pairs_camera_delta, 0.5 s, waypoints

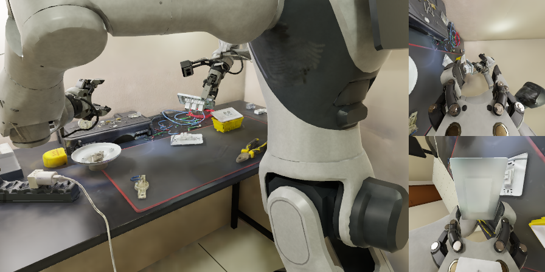R -2 -111 984, -38 89 -23, 3 27 96, 82. L -289 -119 824, 32 -35 88, 1 -93 -37, 65. Camera 420, 0 -93 -38

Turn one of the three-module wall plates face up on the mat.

R: position x=+98 y=+53 z=+42 rotation rx=+29.6 ry=-7.4 rz=-9.5 grip=-23 | L: position x=+0 y=+0 z=+0 rotation rx=+0.1 ry=+0.1 rz=+0.0 grip=+1
